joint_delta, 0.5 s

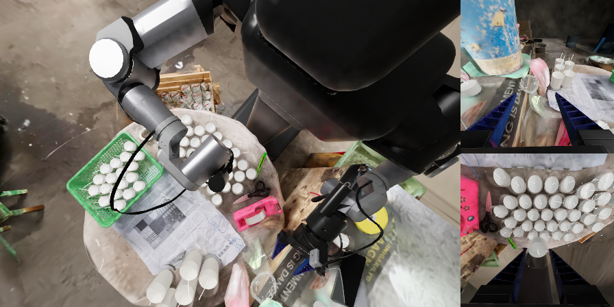R joints -80 -42 70 -110 -86 88 -2, 262 -60 191, -9 0 -100, -4 -100 1, 50. L joints 25 37 -3 -139 -19 36 37, 391 328 264, 96 10 -26, 10 -99 0, 84. Camera 277 -3 869, -7 -6 -100, -65 76 0

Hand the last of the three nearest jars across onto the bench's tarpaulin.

R451558481641471522433457 L524566468501539386528501
